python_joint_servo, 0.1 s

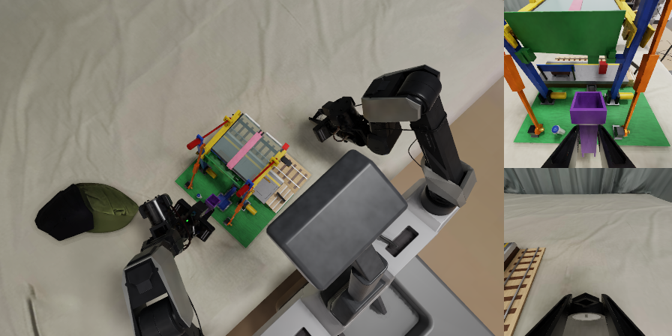R joints 14 115 -14 -73 -14 8, 350 -277 89, 69 -2 -73, -2 -100 1, 33. L joints -16 118 -62 1 -29 64, 356 132 88, 7 -60 -80, -99 -12 0, 19. Camera 207 104 1060, 15 -14 -98, -67 -74 0
right.servo_j([0.241, 2.008, -0.251, -1.271, -0.242, 0.135])
right.gripper.move(0.033)
left.servo_j([-0.284, 2.061, -1.087, 0.017, -0.503, 1.123])
left.gripper.move(0.019)

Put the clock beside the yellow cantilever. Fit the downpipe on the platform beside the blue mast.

right.servo_j([0.320, 1.983, -0.209, -1.338, -0.286, 0.144])
right.gripper.move(0.000)
left.servo_j([-0.315, 2.066, -1.086, 0.008, -0.488, 1.115])
left.gripper.move(0.000)
